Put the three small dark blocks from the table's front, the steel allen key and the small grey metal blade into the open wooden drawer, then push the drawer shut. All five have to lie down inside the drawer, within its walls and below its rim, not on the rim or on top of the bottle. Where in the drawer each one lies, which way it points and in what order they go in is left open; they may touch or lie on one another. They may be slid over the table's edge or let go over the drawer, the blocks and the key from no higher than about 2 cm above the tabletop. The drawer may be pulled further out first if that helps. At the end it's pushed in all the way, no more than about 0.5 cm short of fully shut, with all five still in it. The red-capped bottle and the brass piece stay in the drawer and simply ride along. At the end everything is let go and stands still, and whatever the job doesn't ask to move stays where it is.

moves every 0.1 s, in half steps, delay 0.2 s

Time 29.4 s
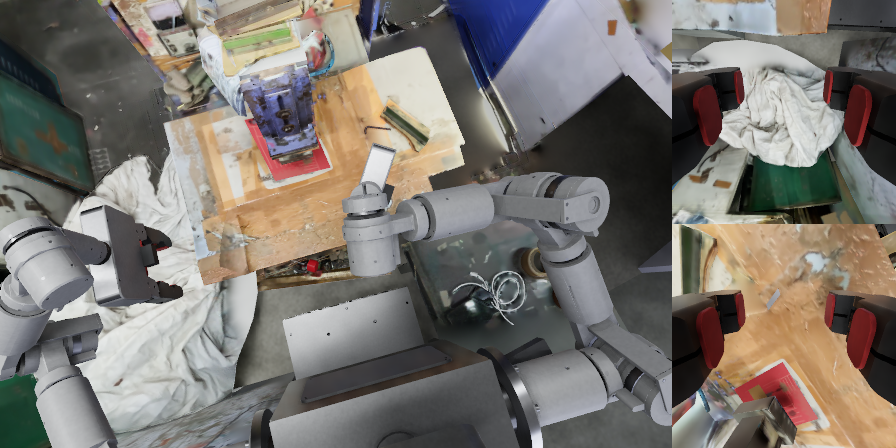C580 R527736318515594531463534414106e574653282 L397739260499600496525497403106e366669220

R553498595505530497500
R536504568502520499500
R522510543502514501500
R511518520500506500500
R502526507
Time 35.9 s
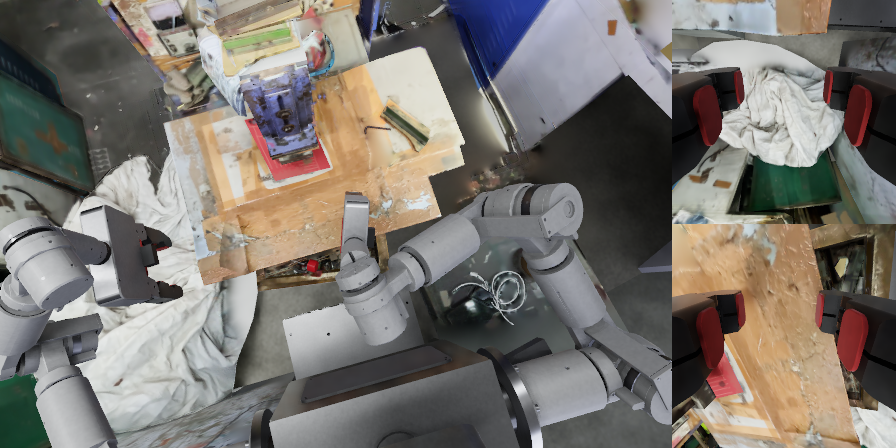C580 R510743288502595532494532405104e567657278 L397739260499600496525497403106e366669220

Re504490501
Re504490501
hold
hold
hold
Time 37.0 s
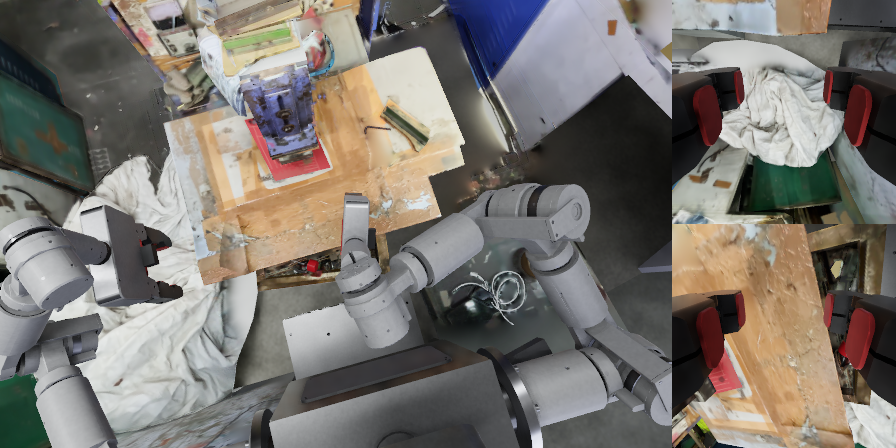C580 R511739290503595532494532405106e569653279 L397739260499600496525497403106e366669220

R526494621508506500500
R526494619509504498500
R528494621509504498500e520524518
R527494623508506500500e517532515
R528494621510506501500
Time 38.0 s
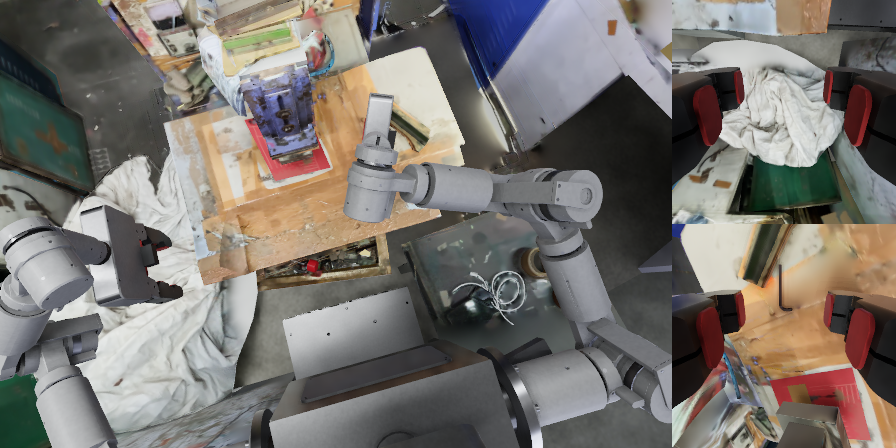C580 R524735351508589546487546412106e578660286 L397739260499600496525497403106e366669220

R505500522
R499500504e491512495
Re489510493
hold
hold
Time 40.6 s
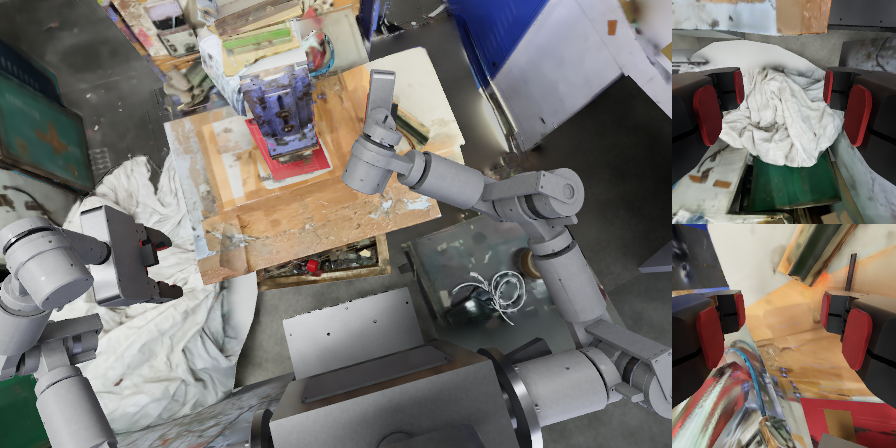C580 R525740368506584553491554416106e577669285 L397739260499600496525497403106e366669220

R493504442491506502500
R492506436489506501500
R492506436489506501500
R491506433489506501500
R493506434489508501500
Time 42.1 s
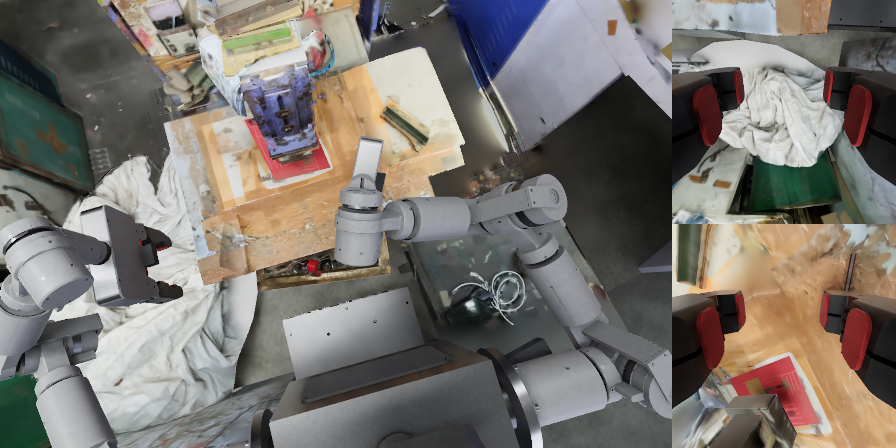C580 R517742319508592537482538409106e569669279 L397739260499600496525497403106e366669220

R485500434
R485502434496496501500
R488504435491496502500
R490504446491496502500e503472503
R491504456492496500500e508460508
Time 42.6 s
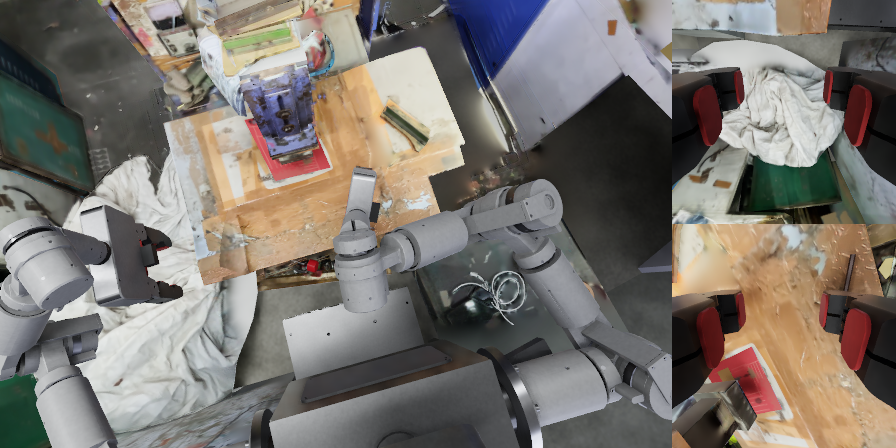C580 R514743301506594535484535408105e566667278 L397739260499600496525497403106e366669220

R494502467494498500500
R497500481
R496502482498498499500
R496502484e509468506
R498502485498498501500e512462509
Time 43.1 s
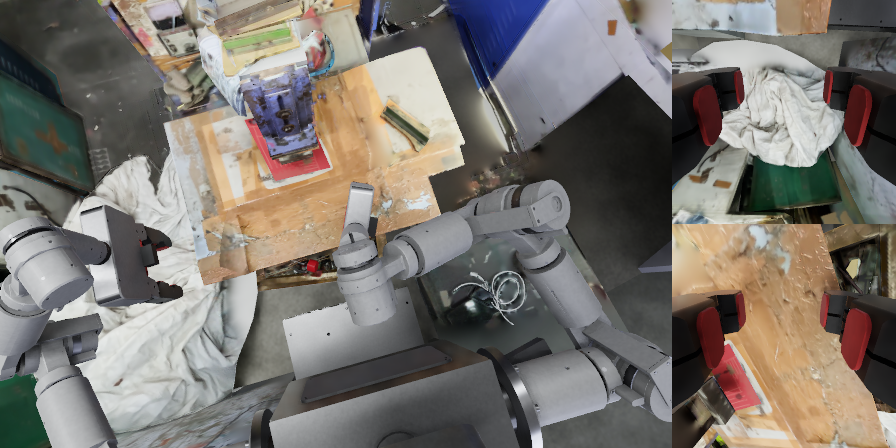C580 R512743294505595531485532406105e567663278 L397739260499600496525497403106e366669220

R498500485
R498502483496500501500
R498502485
R496502484e499484498
R496500484e501482498
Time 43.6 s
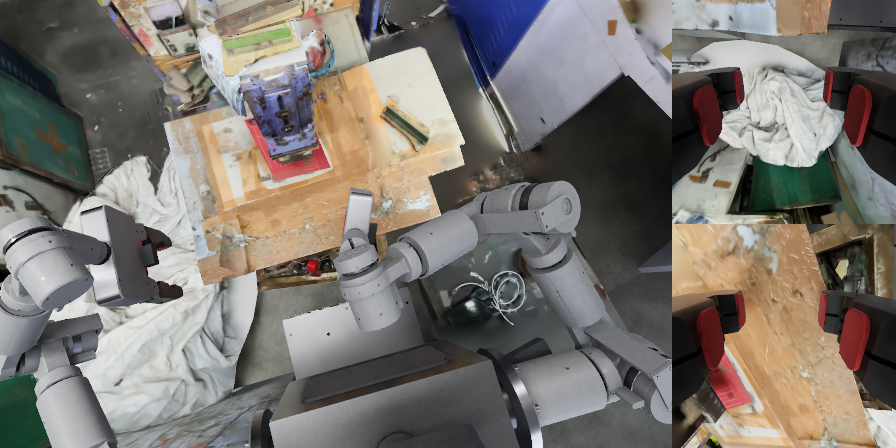C580 R512744290505596529485529405105e568658278 L397739260499600496525497403106e366669220

R496500482
R498500483
R499500489
hold
hold
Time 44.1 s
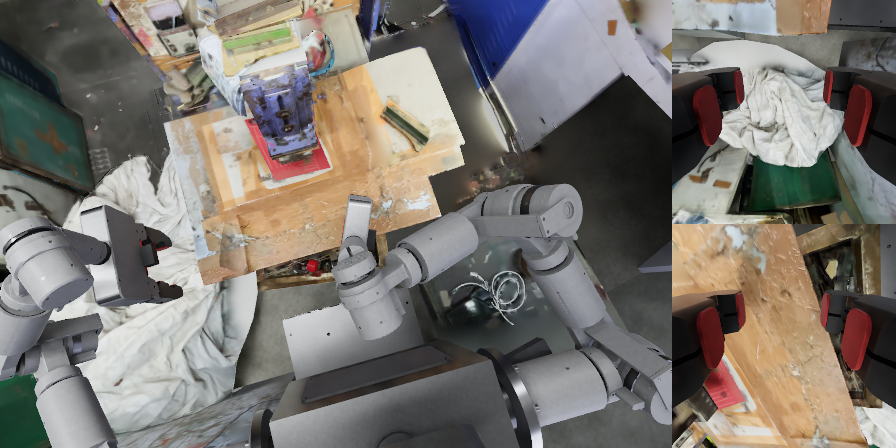C580 R511744286505596528486528405106e567657278 L397739260499600496525497403106e366669220

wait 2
R502488492
R505476483
R506484469495518503500
R508496461492534506500
R510500453492548508500e497482495
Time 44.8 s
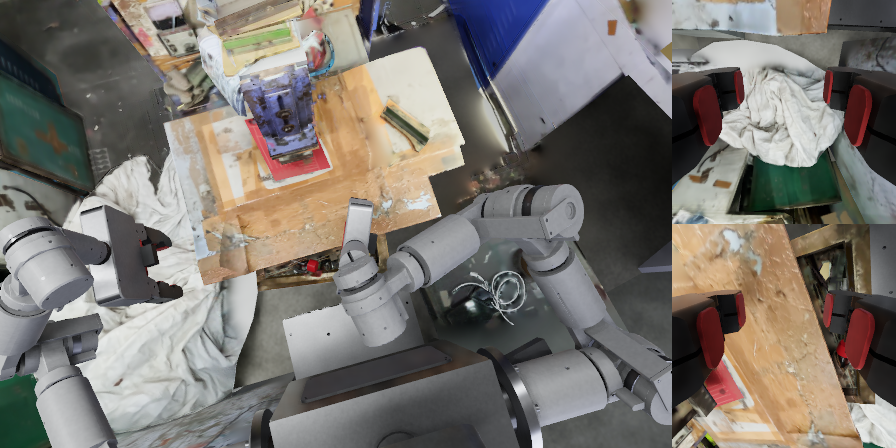C580 R512741282505596527481527406106e566655277 L397739260499600496525497403106e366669220

R512504447492556508500e501480496
R511504443491560510500
R513504443489562510500
R513504443489562510500
R513504445489562510500e521488516
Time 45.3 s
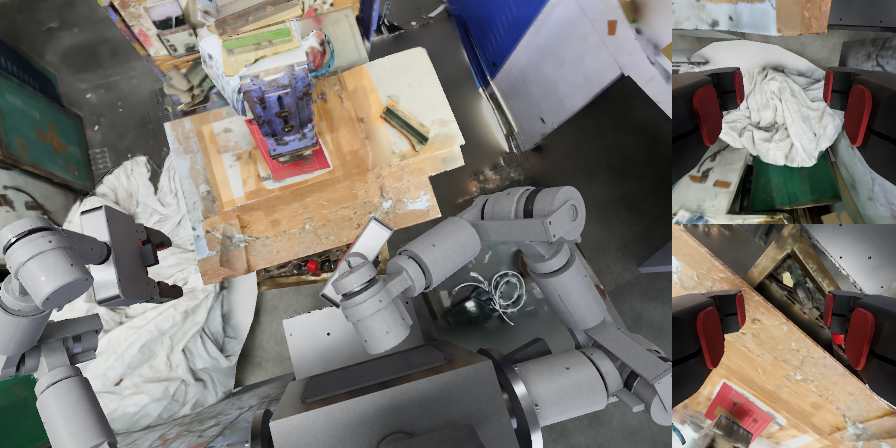C580 R515742268507599515434516427106e566654276 L397739260499600496525497403106e366669220

R513504445489562510500e529480522
R511504443491560512500
R511510449491552510500
R510516453492542506500
R507530465495526505500e521490514
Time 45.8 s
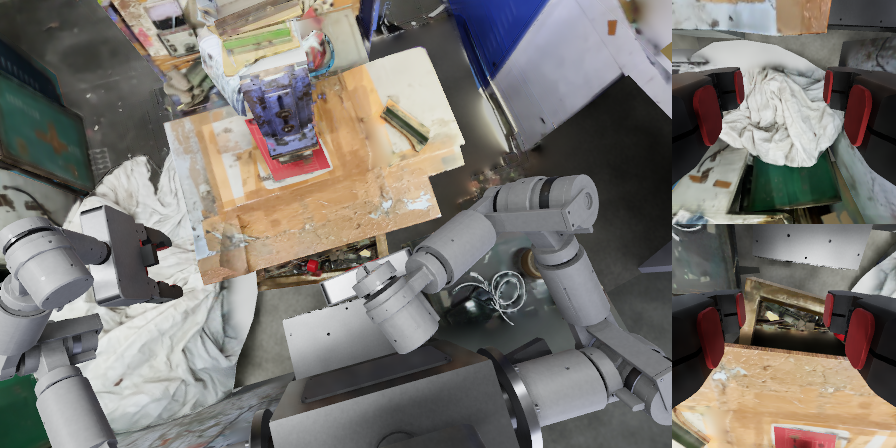C580 R518744254503600503404503472106e571654280 L397739260499600496525497403106e366669220

R505540474497514503500e520486511
R506552477498506501500
R506560479
R504552485
R501540488e500498500
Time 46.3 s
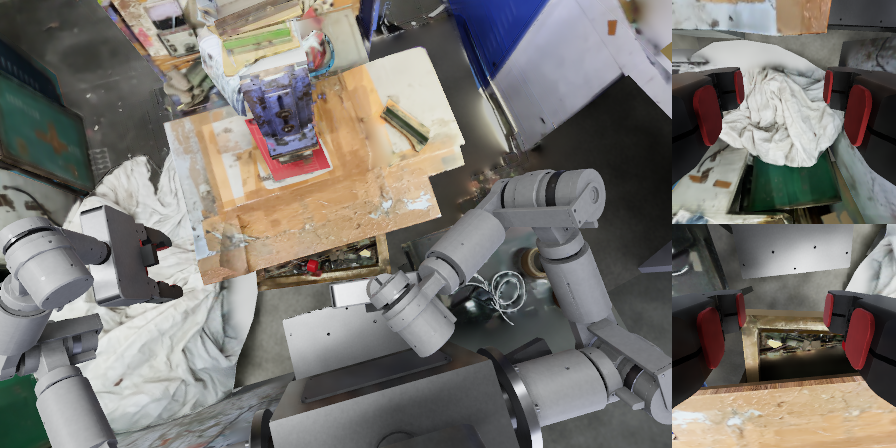C580 R520755246500600500401500486106e575656283 L397739260499600496525497403106e366669220

R500522494e500486500
R501504498
hold
hold
hold
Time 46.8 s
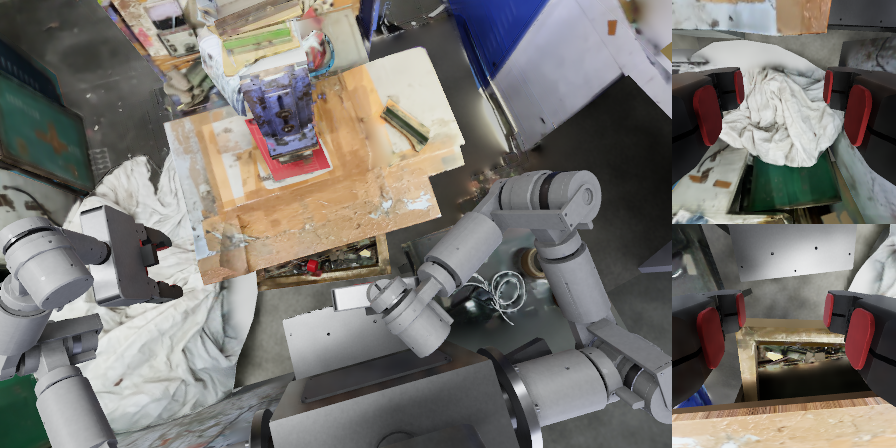C580 R520761245500600500401500486106e575658284 L397739260499600496525497403106e366669220

hold
R500516500
R500534500
R500546500
R499556502e499518502
R498540508e502506501
R496516515502500501500
R496506522
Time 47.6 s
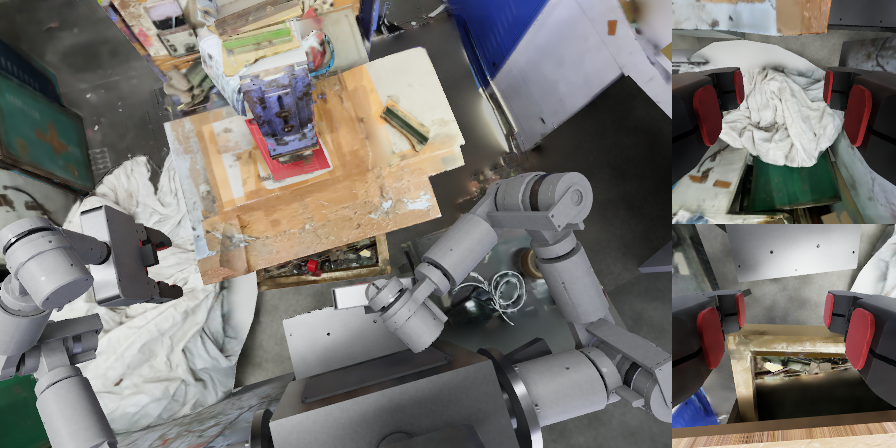C580 R521772246501600500401501486106e576662285 L397739260499600496525497403106e366669220

R496502524
R496502530504500501500
R495502534
R495500536506500500500
R495500540506500500500
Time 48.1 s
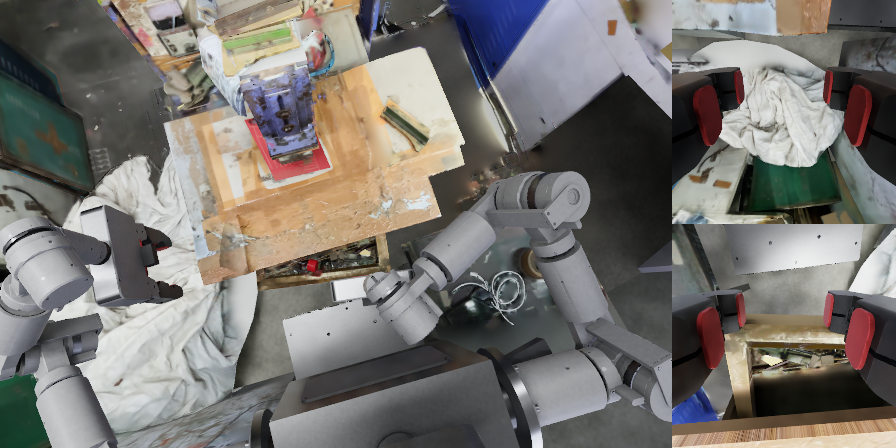C580 R519772252499600502401500486106e577664285 L397739260499600496525497403106e366669220

R496502538506498502500
R497502536506498502500
R497500518
R498500506
hold
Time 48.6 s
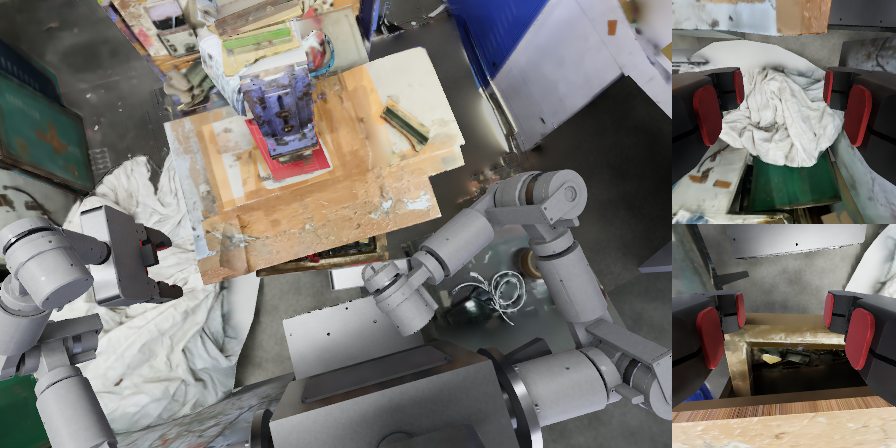C580 R518772260499600507401500486106e578667286 L397739260499600496525497403106e366669220

hold
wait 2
R501500502
R501500504
R499500504
R498500506
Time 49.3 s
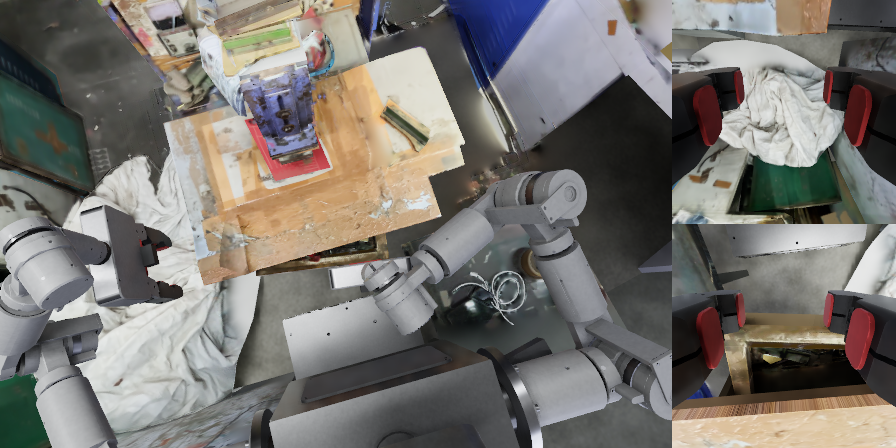C580 R518772260499600507401500485106e578667286 L397739260499600496525497403106e366669220

R500500506
R501500504
R499500504
R498500506
R500500506
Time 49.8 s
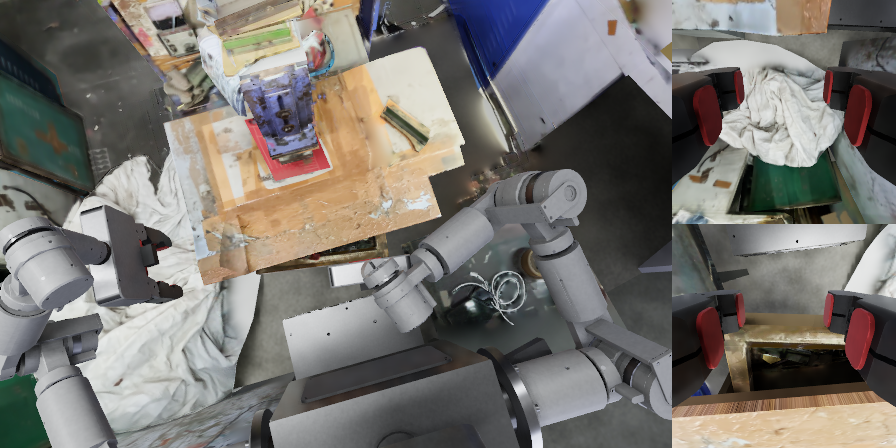C580 R518772261499600507401500486106e578667286 L397739260499600496525497403106e366669220

R498500506
R498500506
R501500504
R501500504
R498500506
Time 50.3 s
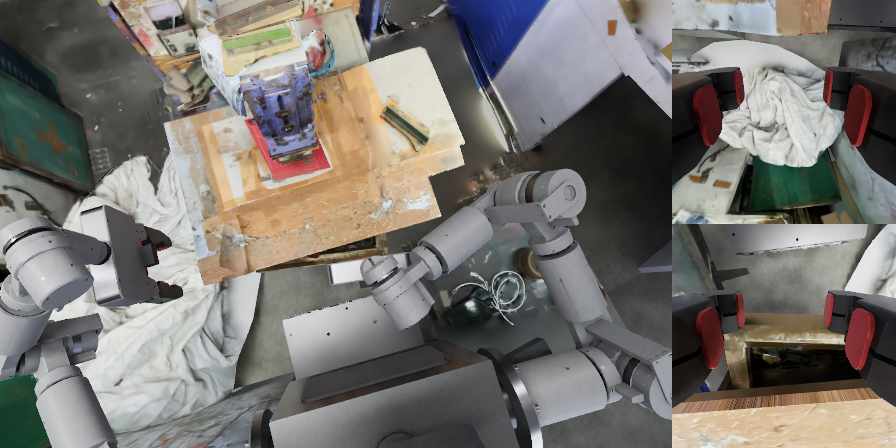C580 R517772263499600507401500486106e578668286 L397739260499600496525497403106e366669220

R498500506
R500500506
R500500506
R500500506
R501500504
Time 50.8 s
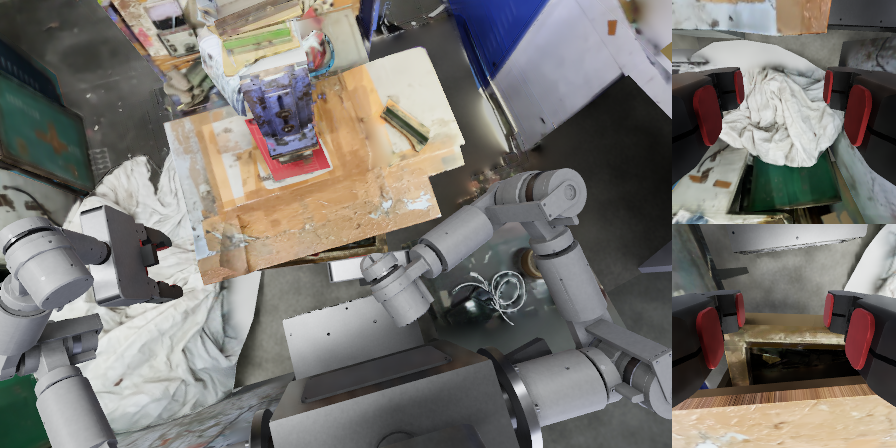C580 R517772264499600507401500485106e579668286 L397739260499600496525497403106e366669220

R499500504
R500500506
R500500506
R498498506
R500500508
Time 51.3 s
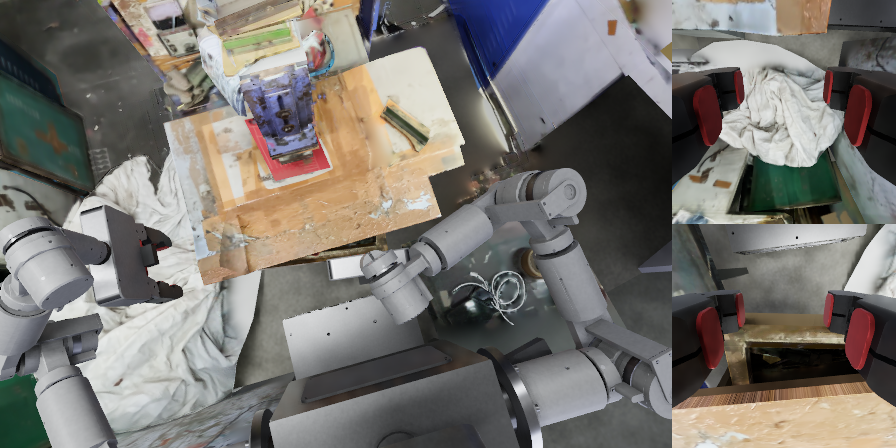C580 R517773264499600506401500486106e579669286 L397739260499600496525497403106e366669220

R500500508
R500500500500500500500
R500500500
hold
hold
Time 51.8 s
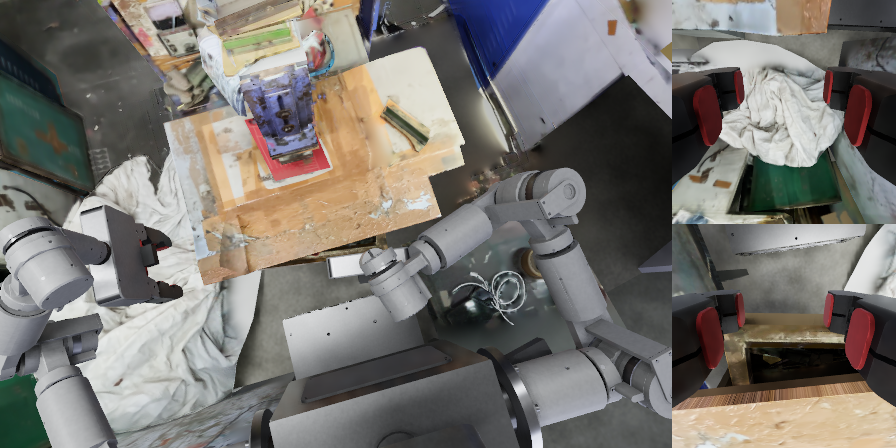C580 R517773265499600506401500487106e579669286 L397739260499600496525497403106e366669220

R503498488
R505498472
R506490462498498499500
R505482458
R507448467496500499500e496448499
R505418472494500498500e499428498
R505406474494500498500
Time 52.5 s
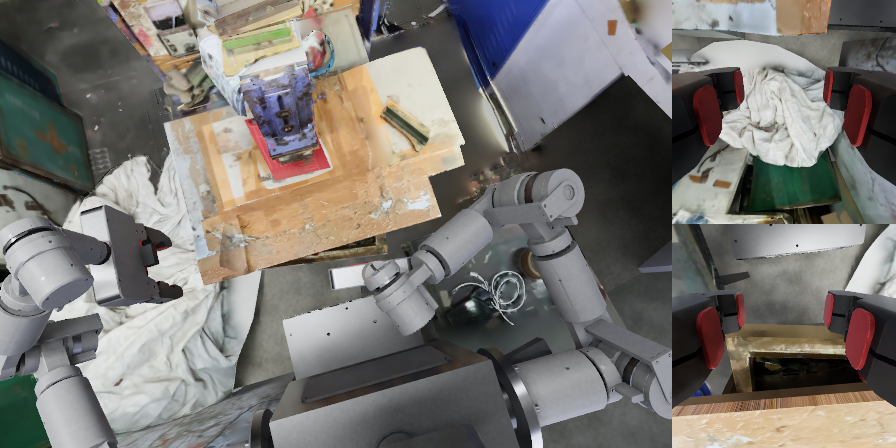C580 R519767257500600505401501485106e577665285 L397739260499600496525497403106e366669220

R504404478494502498500
R505428483
R505454489498500499500
R502478494
R501496498
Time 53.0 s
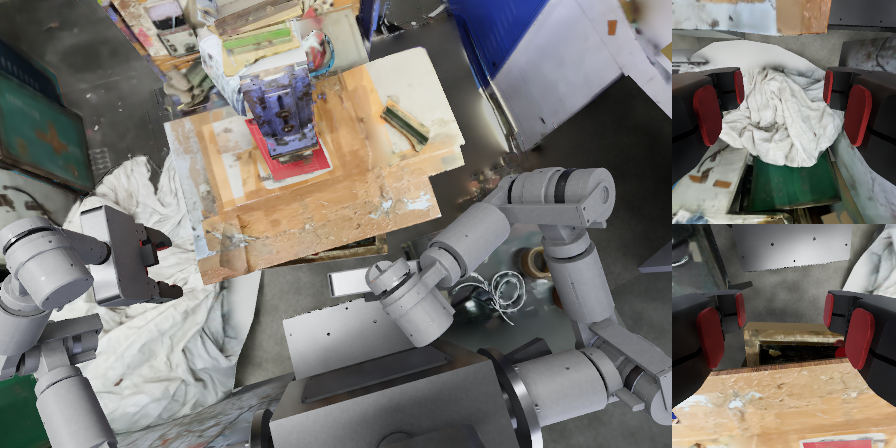C580 R519747253500600501401500486106e576653284 L397739260499600496525497403106e366669220

hold
hold
hold
hold
hold
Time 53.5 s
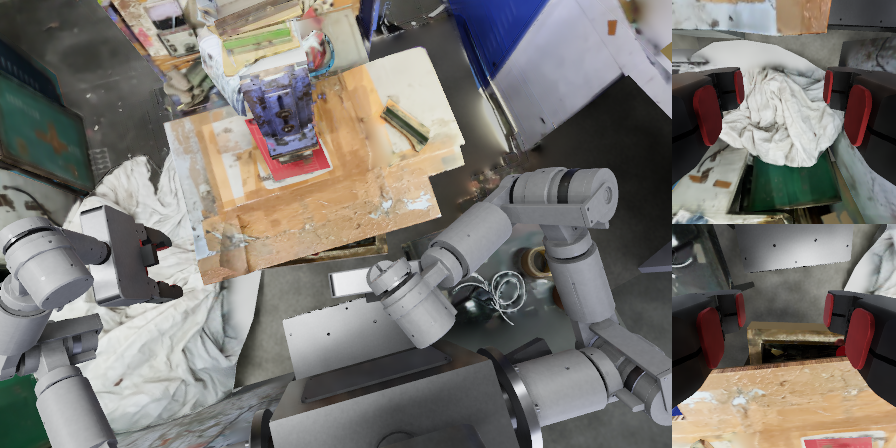C580 R520746253501600501401501486106e576651283 L397739260499600496525497403106e366669220

hold
hold
hold
hold
hold
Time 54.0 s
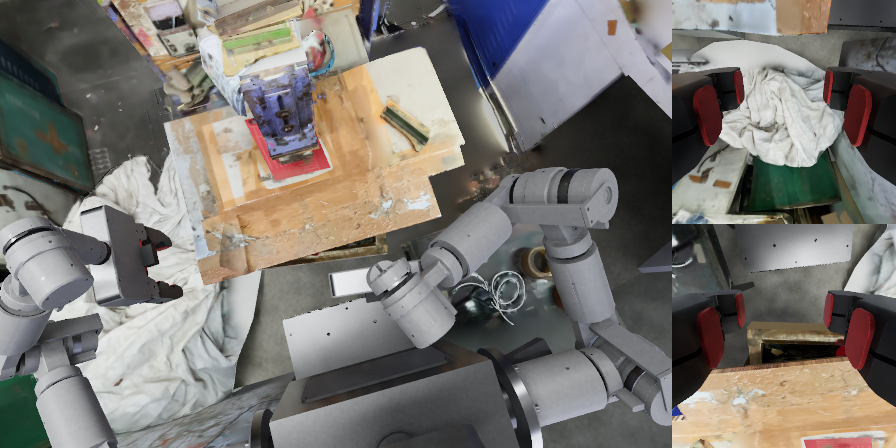C580 R520746253501600501401501486106e576651283 L397739260499600496525497403106e366669220

hold
hold
hold
hold
hold
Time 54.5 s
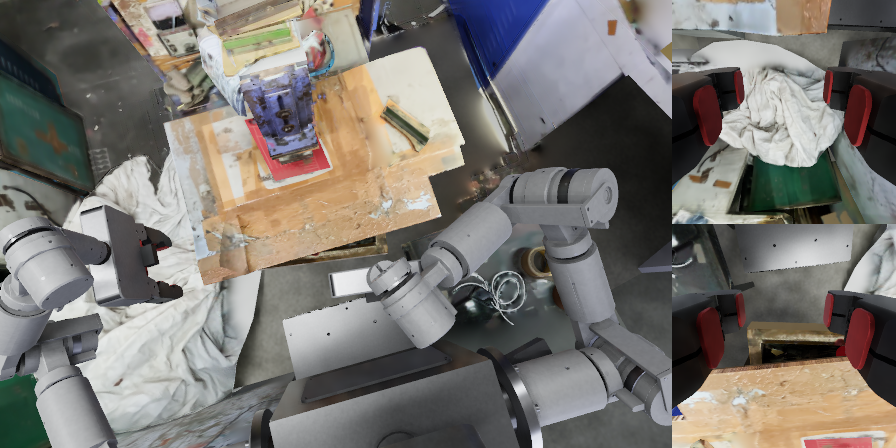C580 R520746253501600501401501486106e576651283 L397739260499600496525497403106e366669220

done
